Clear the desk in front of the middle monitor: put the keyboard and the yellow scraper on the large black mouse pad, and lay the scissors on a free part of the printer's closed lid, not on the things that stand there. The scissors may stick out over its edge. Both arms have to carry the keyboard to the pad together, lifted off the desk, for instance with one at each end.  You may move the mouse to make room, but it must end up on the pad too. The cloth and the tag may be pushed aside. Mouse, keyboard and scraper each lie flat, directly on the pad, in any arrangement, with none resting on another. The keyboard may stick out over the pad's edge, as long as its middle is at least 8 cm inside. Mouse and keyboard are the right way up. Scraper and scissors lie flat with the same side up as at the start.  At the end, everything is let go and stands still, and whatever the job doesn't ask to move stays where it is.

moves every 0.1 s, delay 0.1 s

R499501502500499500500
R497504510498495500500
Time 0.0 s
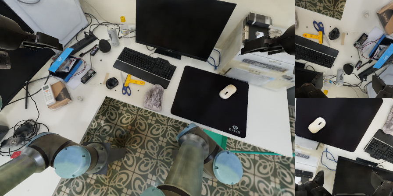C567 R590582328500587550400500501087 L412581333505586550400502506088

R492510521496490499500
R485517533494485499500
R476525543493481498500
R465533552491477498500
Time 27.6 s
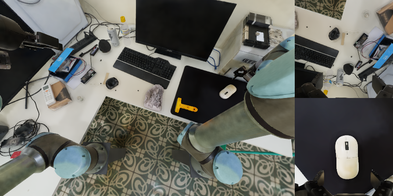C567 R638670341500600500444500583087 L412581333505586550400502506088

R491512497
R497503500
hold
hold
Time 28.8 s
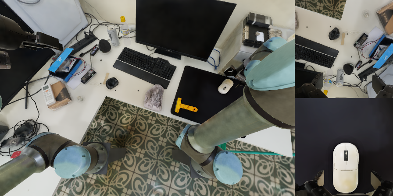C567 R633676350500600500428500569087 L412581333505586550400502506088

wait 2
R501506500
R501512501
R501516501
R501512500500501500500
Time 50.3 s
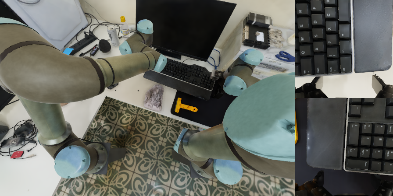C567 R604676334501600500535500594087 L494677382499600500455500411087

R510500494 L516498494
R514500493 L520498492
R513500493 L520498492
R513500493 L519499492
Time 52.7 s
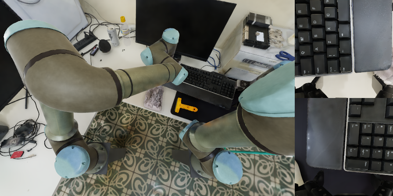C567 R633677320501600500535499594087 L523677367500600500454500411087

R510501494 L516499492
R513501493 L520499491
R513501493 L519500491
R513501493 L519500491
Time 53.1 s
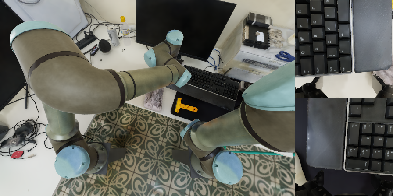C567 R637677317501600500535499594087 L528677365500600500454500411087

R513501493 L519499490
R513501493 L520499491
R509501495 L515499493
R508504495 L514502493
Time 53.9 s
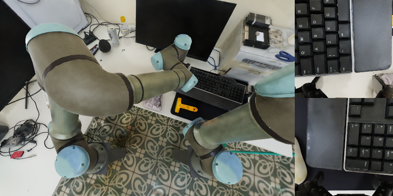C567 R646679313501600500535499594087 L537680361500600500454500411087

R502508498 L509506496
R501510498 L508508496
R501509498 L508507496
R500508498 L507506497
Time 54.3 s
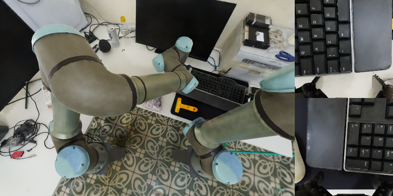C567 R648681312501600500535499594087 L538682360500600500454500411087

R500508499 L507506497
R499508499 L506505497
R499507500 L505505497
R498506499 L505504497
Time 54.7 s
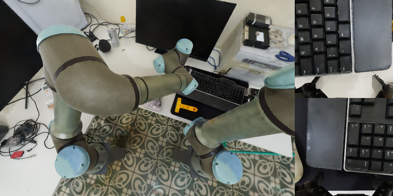C567 R649684312501600500535499594087 L539685360500600500454500411087

R498506499 L505504498
R498506499 L505503498
R498505500 L505503497
R498503500 L504502497
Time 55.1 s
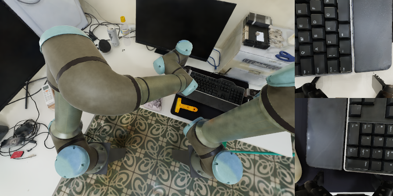C567 R649686312501600500535499594087 L539686360500600500454500411087

R498503500 L504502497
R497504500 L504501498
R497504500 L504502498
R497504499 L504502498
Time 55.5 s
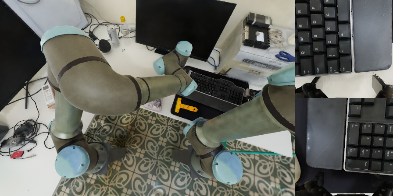C567 R649686312501600500535499594087 L539687360500600500454500411087

R497504499 L504502498
R497504500 L504501498
R498504500 L504502498
R498504500 L504502498
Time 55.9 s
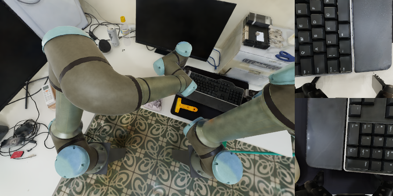C567 R649687312501600500535499594087 L539688360500600500454500411087

R498504500 L504502498
R497504500 L504502498
R497504500 L504502498
R497503500 L504501498
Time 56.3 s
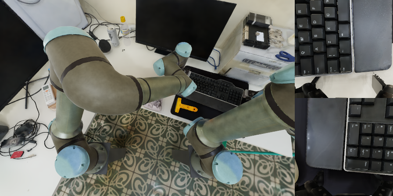C567 R649689312501600500535499594087 L540689360500600500454500411087

R497502500 L504500498
R497501500 L504499498
R497501500 L504499498
R497501500 L504499498
R497501500 L504499498
R497501500 L504499498
R497501500 L504499498
R497501500 L504499498
R500502499 L502499499
R502502498 L500500500
R504499497 L498497501
R505494497 L495493502
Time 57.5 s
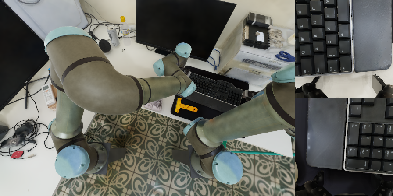C567 R649689312501600500535499594087 L540690360500600500454500411087

R505482497 L495481502
R504472498 L496472501
R504459499 L498459501
R503453498 L498451502
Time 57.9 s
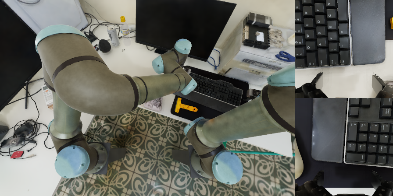C567 R651683311500600500535500594087 L538683360500600500454500411087

R503453499 L498451502
R502459498 L498457501
R501476499 L499475500
R501489499 L500488501
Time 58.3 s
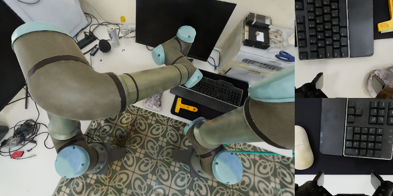C567 R651667311500600500535500594087 L537668360500600500454500411087

hold
hold
hold
hold
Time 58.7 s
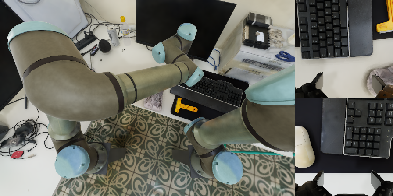C567 R652666311501600500535499594087 L537666361500600500454500411087

hold
hold
hold
hold
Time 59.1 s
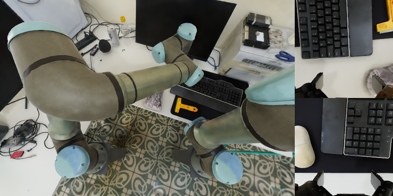C567 R652666310501600500535500594087 L537666361500600500454500411087

hold
hold
hold
hold
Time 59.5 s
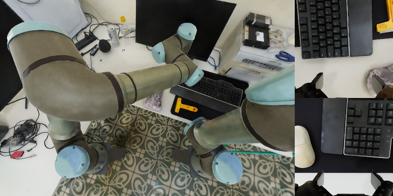C567 R652666310501600500535500594087 L537666361500600500454500411087

done
